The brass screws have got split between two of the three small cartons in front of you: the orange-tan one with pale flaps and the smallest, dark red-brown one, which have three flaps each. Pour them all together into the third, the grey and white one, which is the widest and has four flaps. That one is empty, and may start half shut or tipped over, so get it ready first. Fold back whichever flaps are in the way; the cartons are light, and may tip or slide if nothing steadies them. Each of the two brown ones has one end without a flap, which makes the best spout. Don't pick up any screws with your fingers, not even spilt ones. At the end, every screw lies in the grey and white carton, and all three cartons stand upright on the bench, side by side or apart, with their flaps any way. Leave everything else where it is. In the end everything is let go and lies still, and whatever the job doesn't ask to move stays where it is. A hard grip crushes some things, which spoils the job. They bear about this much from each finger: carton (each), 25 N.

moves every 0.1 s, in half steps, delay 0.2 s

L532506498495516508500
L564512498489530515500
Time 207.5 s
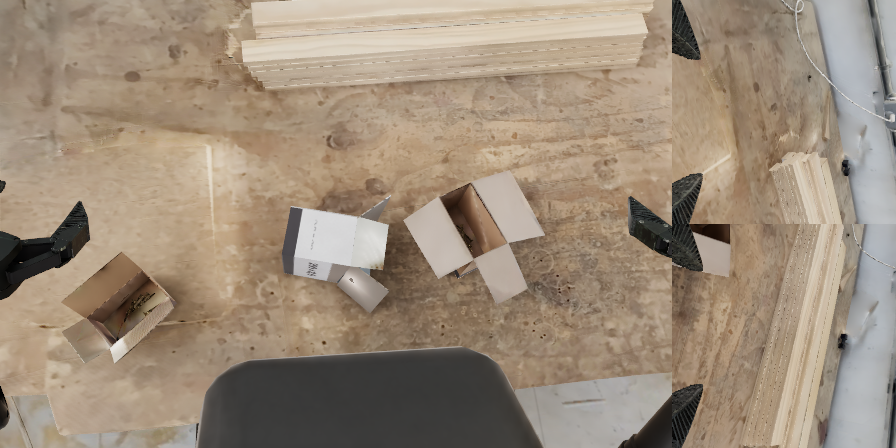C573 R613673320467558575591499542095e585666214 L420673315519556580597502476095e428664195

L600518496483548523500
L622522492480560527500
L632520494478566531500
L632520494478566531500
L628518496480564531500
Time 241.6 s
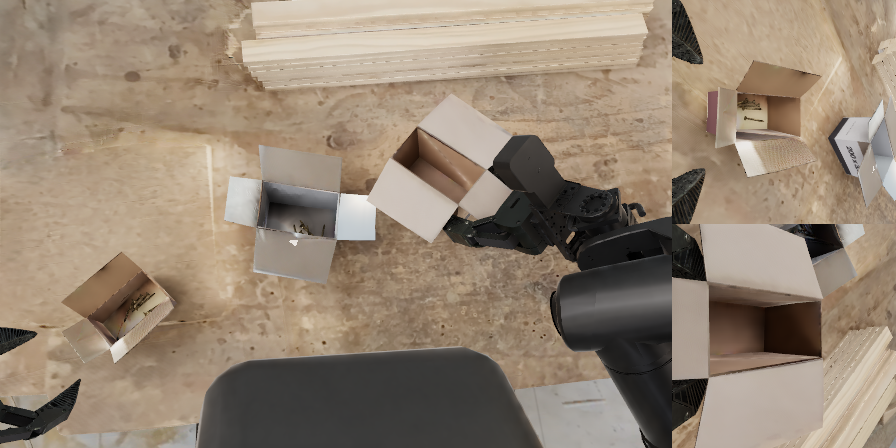C573 R554691317459578547568492573065e604655218 L418709265548571551573499432090e375582223

R553600449499540514500
R536582466500526508500
R522576473498518506500e481484459
R507562486498508504500e513488483
R503558490
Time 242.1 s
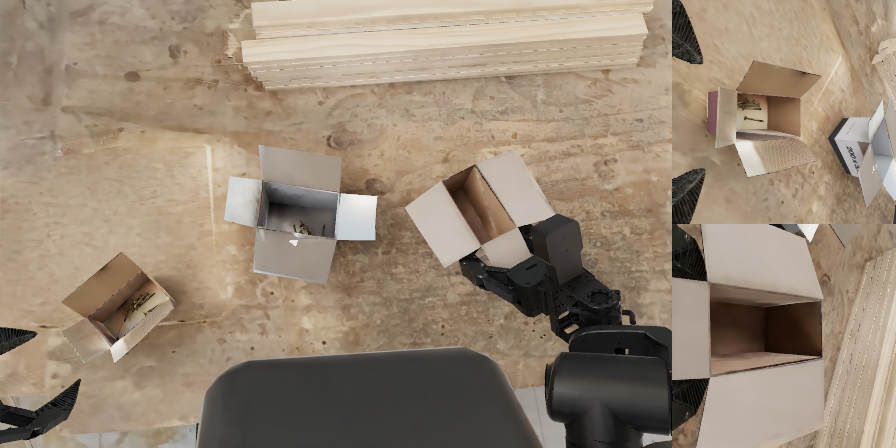C573 R567713309469571564590499544065e579659186 L418709265548571551573499432090e375582223

R498546496
R496536496e524494503
R494522500e534492504
R498518498
R496510498
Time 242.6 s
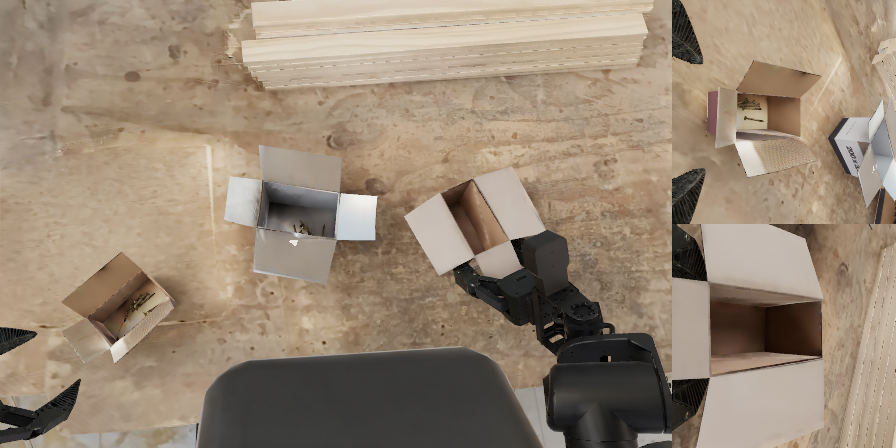C573 R568724308470571564591500542065e582657185 L418709265548571551573499432090e375582223

R496504498
R496498500
R496500500
R496500500
R496500500
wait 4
R500500500500500500524 L511514511
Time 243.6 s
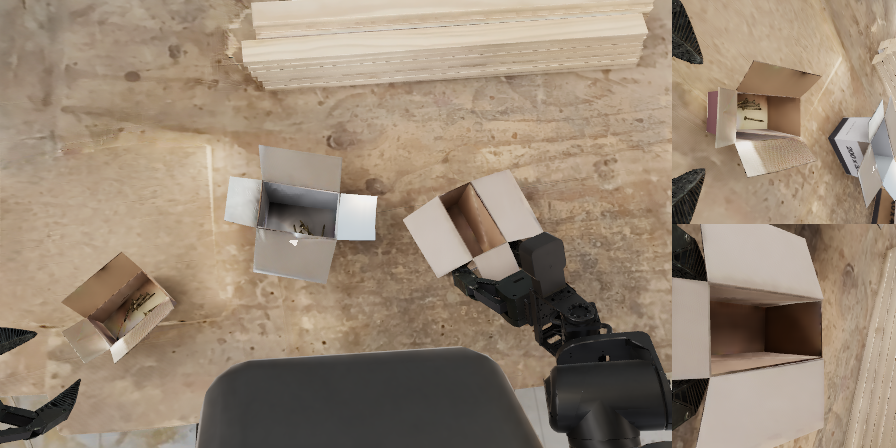C573 R568726307470571564590500543065e585657185 L418709265548571551573499432090e375583222

R500500500500500500524 L519528523
R505486488500500500520 L530540536
R510472475500500500509e529474476 L533546542
R521456459e536460460 L533544542
R531450446 L531540540
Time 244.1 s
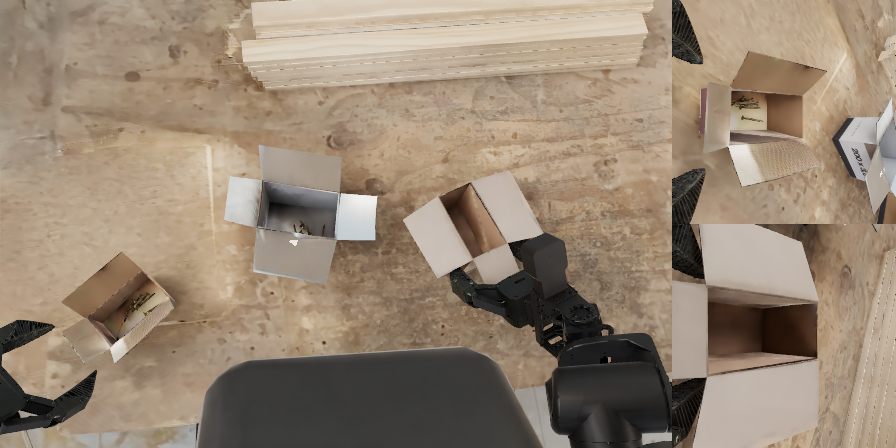C573 R568723306469570564590500543087e585655183 L422715269548571551573499432090e374589222

R530430442 L526532534
R526416442 L522528531
R521416457 L515520523
R516424469e514464471 L511516519
R509458483e513478487 L505508512502500500494
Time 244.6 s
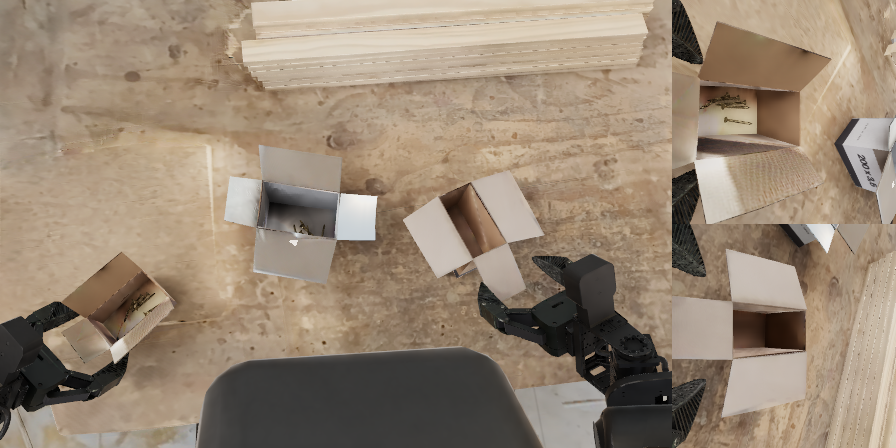C573 R574706295469571564590500543088e590645173 L429725276548571551573499432090e374600220

R510488493 L500502506502500500494
R504502496 L498498502502500502488
R504502496 L500498502502500502488
R504502498 L502500500500500500488
R504502498 L500500498500500500488
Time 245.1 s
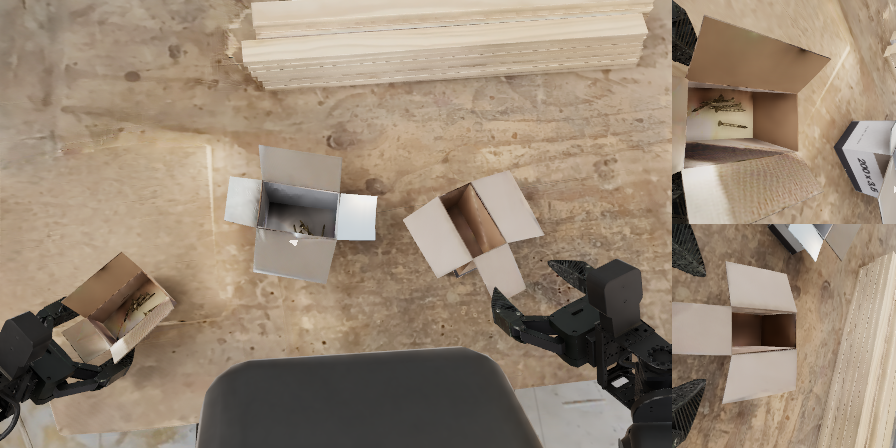C573 R575698293469571564590500543088e591642170 L430726278548571552574500432081e374603220

L500500500500500500488
L500500500500500500488
L500500500500500500488
L500500498500500500488
L502502498500500500489
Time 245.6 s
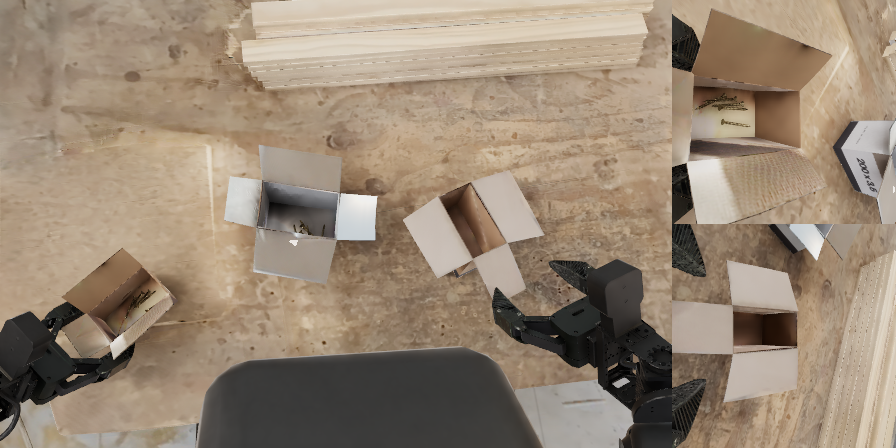C573 R575699292470571564590500543088e591641169 L430726278548570552574500432065e374603220

L502502498498502500490
L502502498498502500492
L502502496500500500494
L502502496500500500494
L502502496500500500504
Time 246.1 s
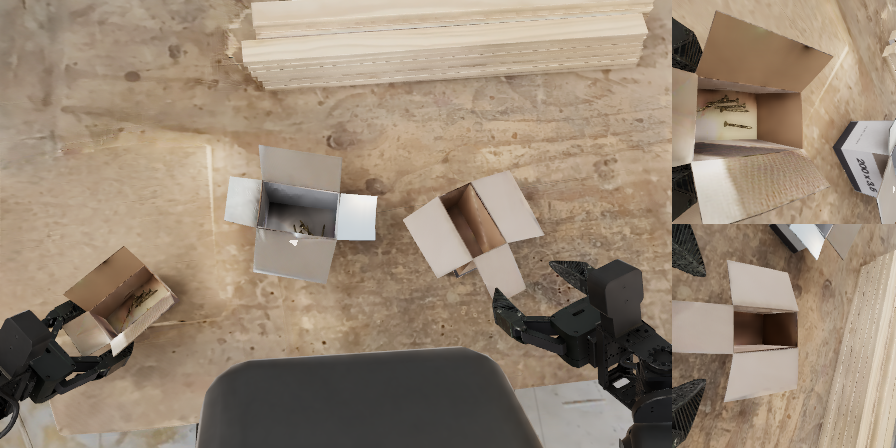C573 R575699292470571564590500543088e591641169 L430726279548570552573500432062e374602220

hold
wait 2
L502484498
L502466498
L501440510
L501426518500502500500
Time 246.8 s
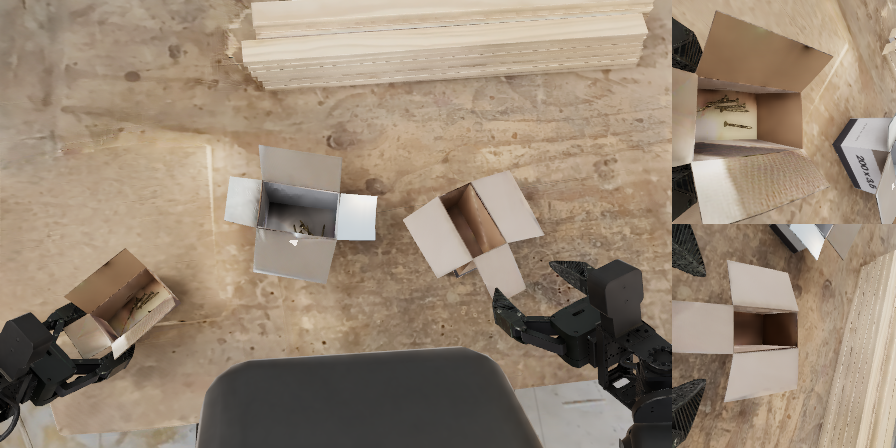C573 R575699292470571564590500543088e591641169 L430724278548571552573500432062e374600220

L519420549500512504500
L533422580502522506500
L546414601506528508500
L547416603505532512500
L552416597505534514500
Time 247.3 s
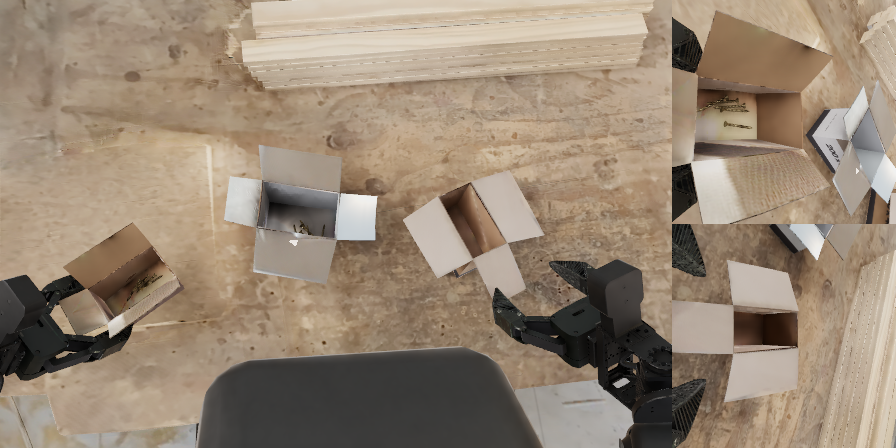C573 R575699292470571564590500543088e591641169 L435709285551574544565499424062e374587223

L552416593509536513500
L553426579509536513500
L549432575509534515500
L548442567509532515500
L548448563511532513500
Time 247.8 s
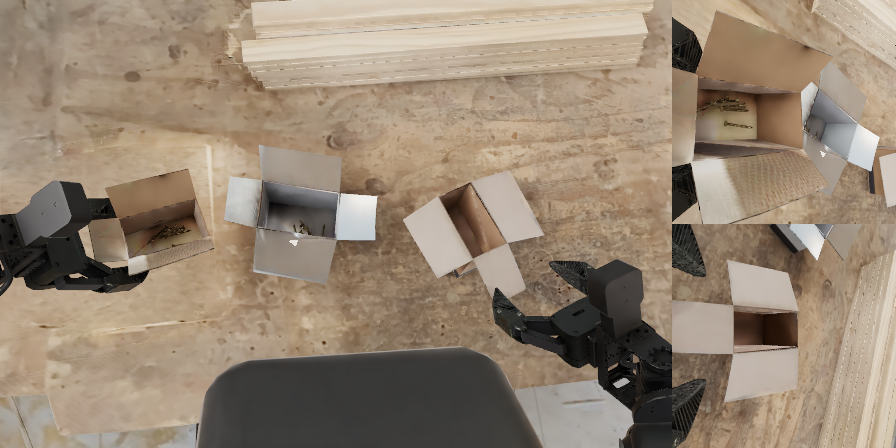C573 R575699292470571564590500543088e591641169 L446694302552582526537506407062e375593226

L554456557511534515500
L556462555513538517500e542604566
L563468548515542519500
L557474547515544523500
L559476544520548525500
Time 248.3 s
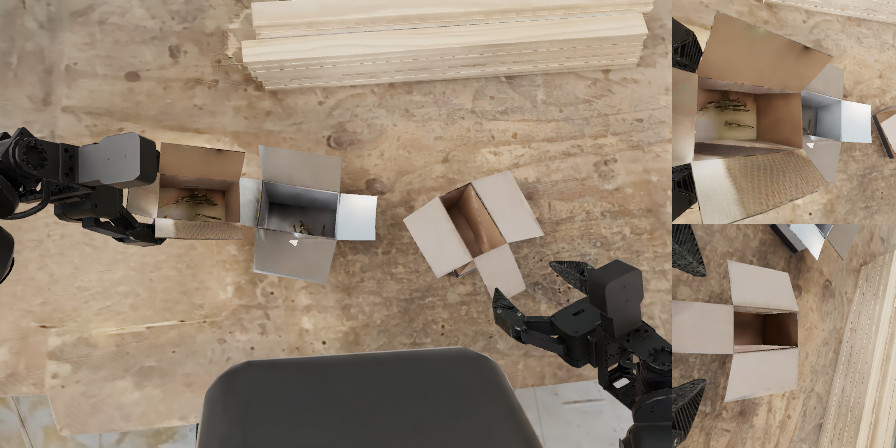C573 R575699292470571564590500543088e591641169 L456686313543589515503515401062e381622236

L557478545524550527500
L556484537526552526500
L556486537528552526500
L552488535530550524500
L552488533533550522500
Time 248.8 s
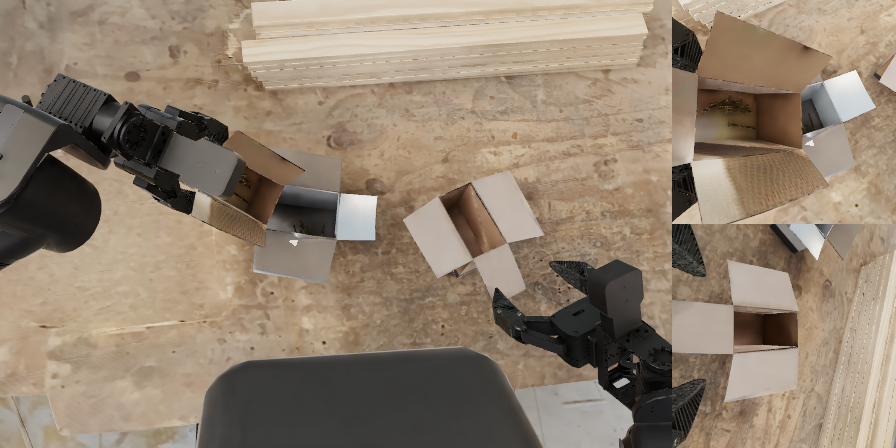C573 R575699292470571564590500543088e591641169 L470683322527595516456527414062e391628253

L548494531535550520500
L550498531537550518500
L548502533539550514500
L548504533539550512500
L542508535541546507500e504506500
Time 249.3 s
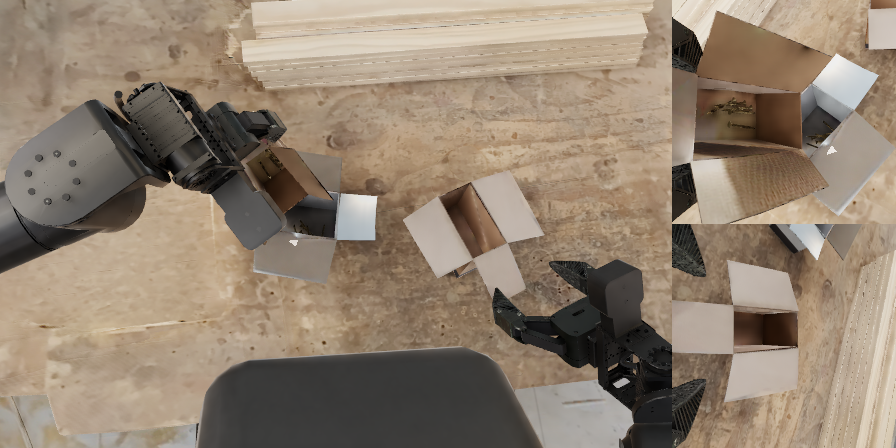C573 R575699292470571564590500543088e591641169 L484681330521591536419537454062e396628261

L544510535540546504500e502506498
L536514528532538502500
L525512522526530502500
L511504515514516501500
L498502506
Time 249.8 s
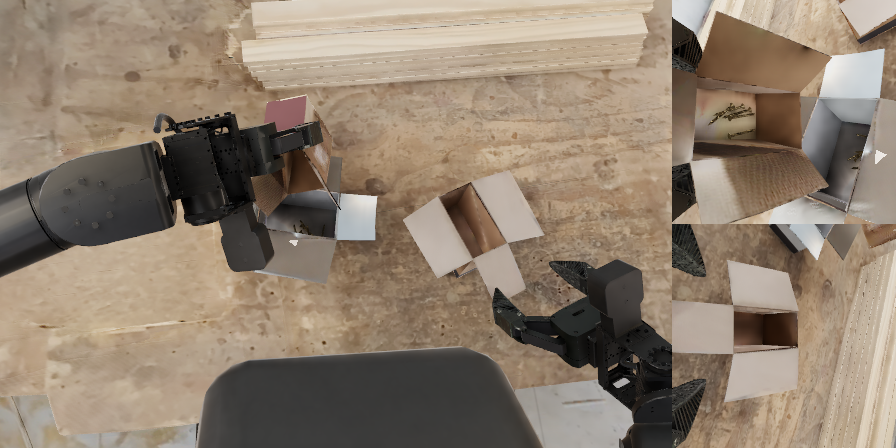C573 R575699292470571564590500543088e591641169 L495683339535576554409541502062e397628262

L496498504
L496498502
L496498502
hold
hold
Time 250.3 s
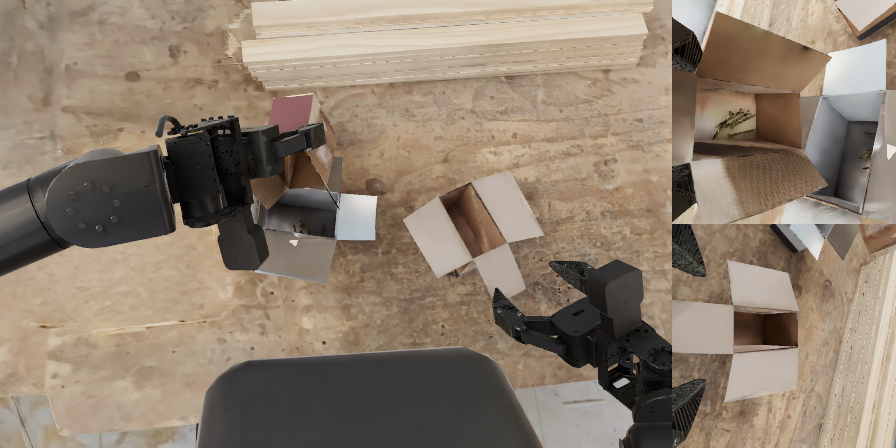C573 R575699292470571564590500543088e591641169 L496684340537575555409540508062e397628261

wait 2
L499490490516500499500
L499482478532500496500
L501486458532502496500
L501488454530502496500
L504486460534502496500
L501490458534502496500
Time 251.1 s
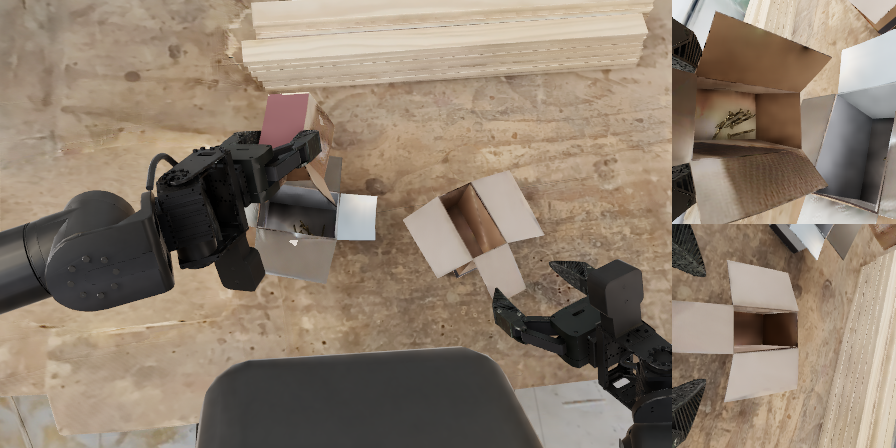C573 R575699292470571564590500543088e591641169 L495679338538560571409539516062e393630254

L501496456530502496500
L501498456530500496500
L501500458532500496500
L499506458532502496500
L500510460532502496500
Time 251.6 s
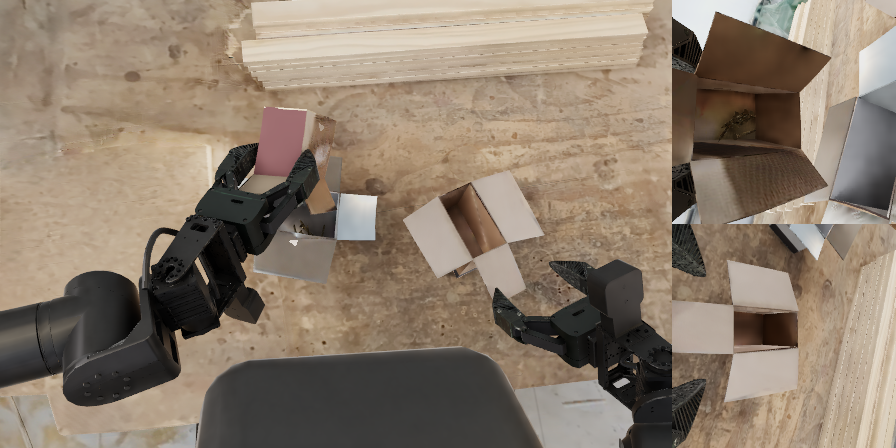C573 R575699292470571564590500543088e591641169 L494673330540531586411534529062e390635243

L498510462532500496500
L500514462532500496500
L500516464532500496500e528546464
L501518476516500497500e518530475
L498514492
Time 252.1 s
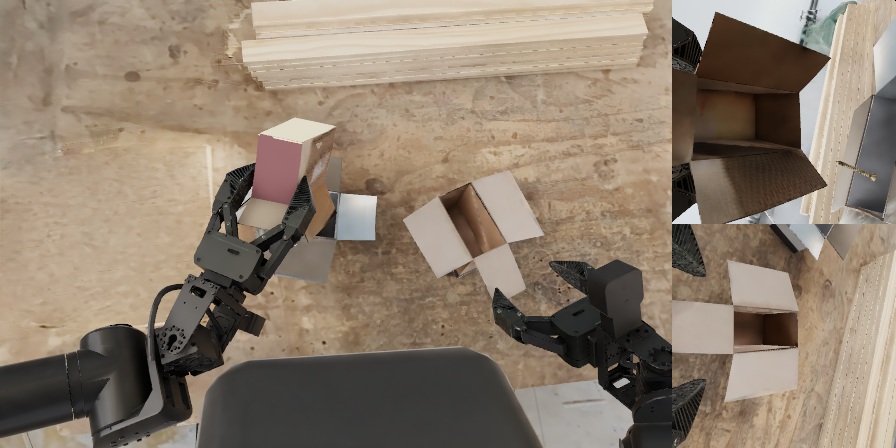C573 R575699292470571564590500543088e591641169 L494671322542500591412525540062e393643236

hold
hold
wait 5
L501496514480500503500
L504494528462500504500
L507474544448502503500
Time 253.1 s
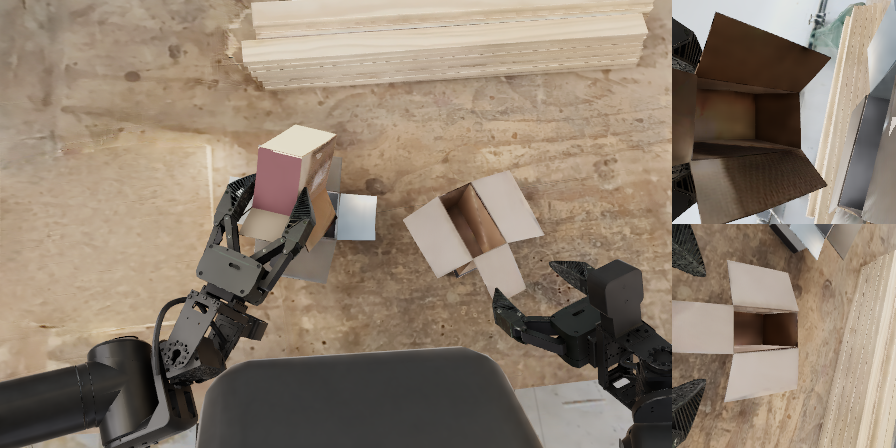C573 R575699292470571564590500543088e591641169 L494674321541500591412526540062e395645235

L509476554434500506500
L508470560442500506500
L511468543464504502500
L507478548460502504500
L498508538440492504500
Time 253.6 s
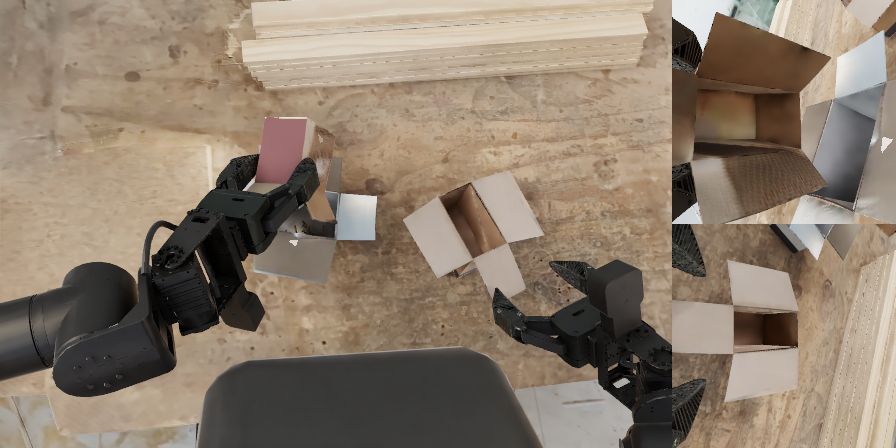C573 R575699292470571564590500543088e591641169 L495676330539548579410538522062e391634246

L489498549440482502500e545490577
L471496520448462499500e539510544
L459496491456446497500
L460502464457442491500
L461504458459442485500
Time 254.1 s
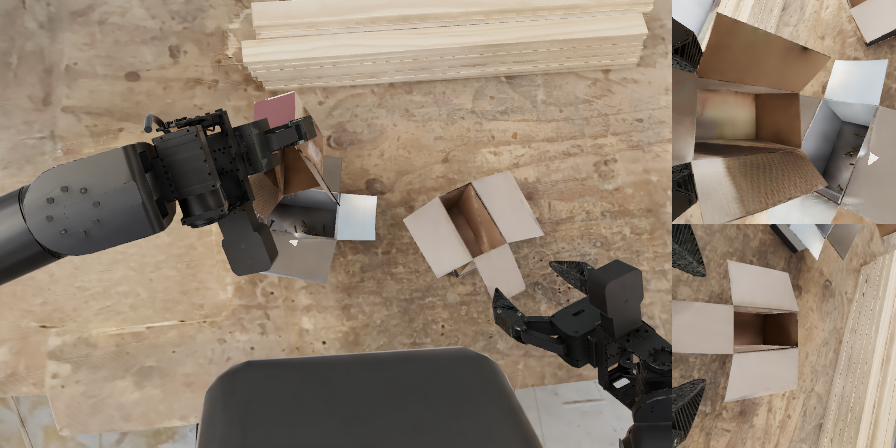C573 R575699292470571564590500543088e591641169 L490678335526582551410540483062e397631260

L457504457461440480500
L457506457463440478500
L455506457466440474500
L455506457470438472500
L449510455474438470500
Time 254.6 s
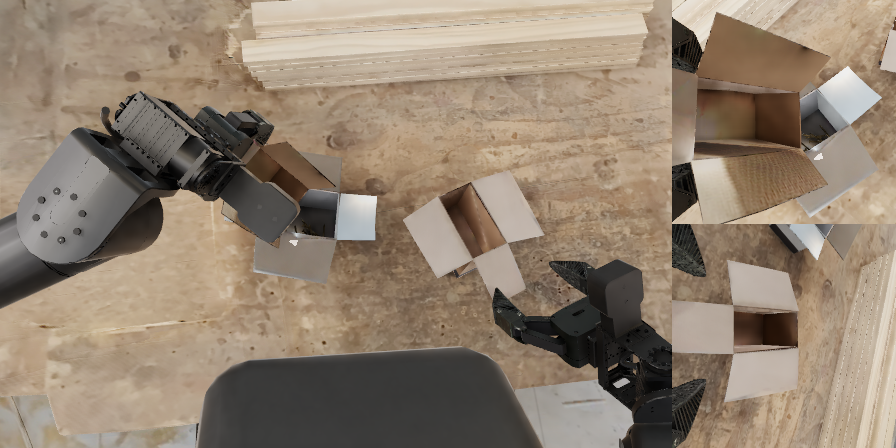C573 R575699292470571564590500543088e591641169 L479680325518594530443535426062e399637256

L449512453478438465500e466504440
L445512451482436465500e463504422
L441512452486436467500
L443514447490436465500
L439516448494434464500
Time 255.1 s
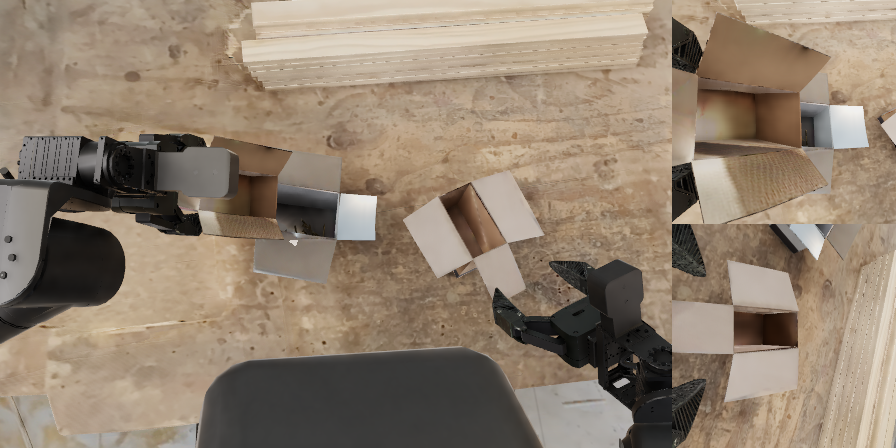C573 R575699292470571564590500543088e591641169 L466681315531592525504525403062e394641241

L438522444498432464500
L436528440502432464500
L430550434504432468500
L426568432506430472500
L432588434505440480500
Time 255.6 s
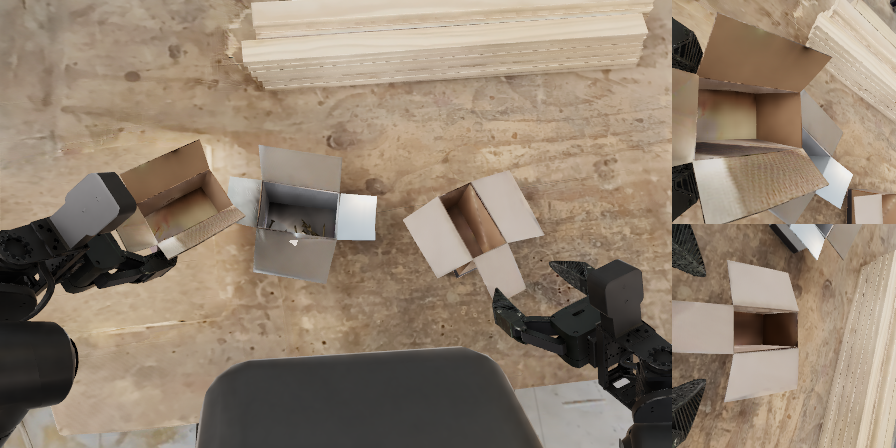C573 R575699292470571564590500543088e591641169 L451685304539579547563515424062e406653204

L440600440503450484500
L449598449501460488500
L455590455500466492500e559462444
L468576468500478496500e512468465
L478570473498488500500
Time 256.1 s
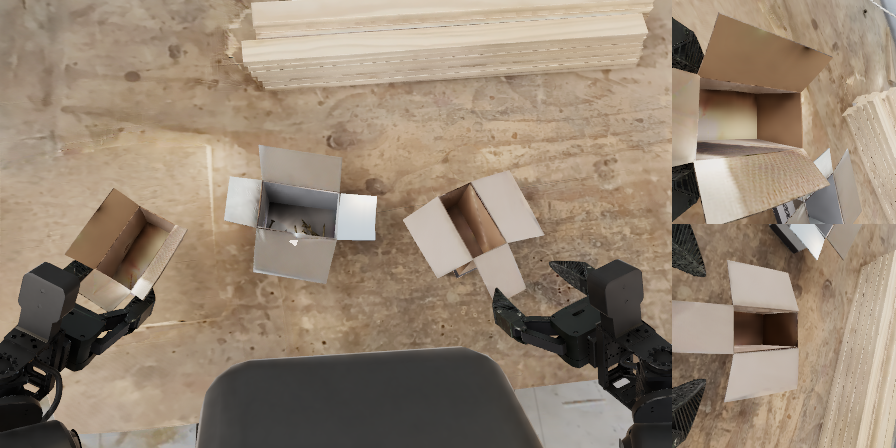C573 R575699292470571564590500543088e591641169 L436705292524570568592506461062e442653169

L491558489
L502554494e470494498
L504542500e452492499
L504538496
L506524498
